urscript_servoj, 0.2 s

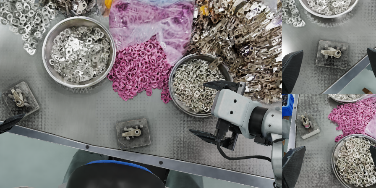R joints -4 -46 -8 -35 18 38 76, 205 -113 109, 16 80 -58, 98 -20 -1, 82. L joints 26 52 43 -31 -17 41 -75, 181 255 83, 47 -50 -73, -72 -69 1, 82. Camera 90 -15 954, 15 2 -99, 13 -99 0
servoj([-0.0612, -0.8053, -0.1468, -0.6049, 0.3080, 0.6661, 1.3239]) # right
rq_move(0) # right
servoj([0.4590, 0.9150, 0.7561, -0.5345, -0.2923, 0.7097, -1.3164]) # left
rq_move(0) # left

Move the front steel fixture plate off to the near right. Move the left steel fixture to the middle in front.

servoj([-0.3600, -0.8218, 0.2947, -0.7200, 0.1943, 0.8630, 1.2609]) # right
servoj([0.4591, 0.9804, 0.6539, -0.4710, -0.3072, 0.5914, -1.2726]) # left
